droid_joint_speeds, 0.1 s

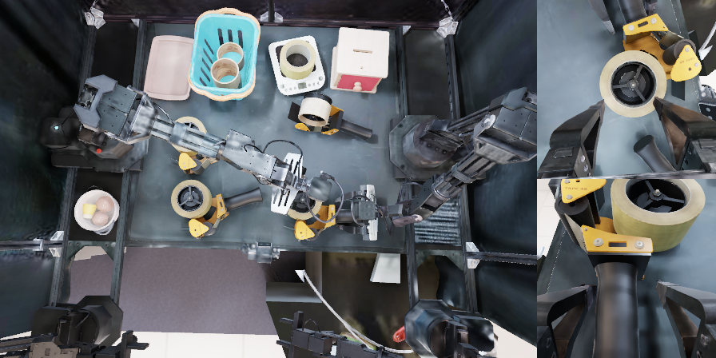R joints 65 8 58 -93 45 147, -205 -215 26, 0 77 -64, 100 3 3, 64. L joints -15 29 -13 -1 48 -1, -158 -83 108, -12 -41 -91, -96 26 1, 64. Camera -280 -4 959, 18 0 -98, 3 -100 0

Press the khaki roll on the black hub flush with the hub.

[0.00, 0.00, 0.00, 0.00, 0.00, 0.00, 0.00, 0.00, 0.00, 0.00, 0.00, 0.00, 0.00, 0.00]
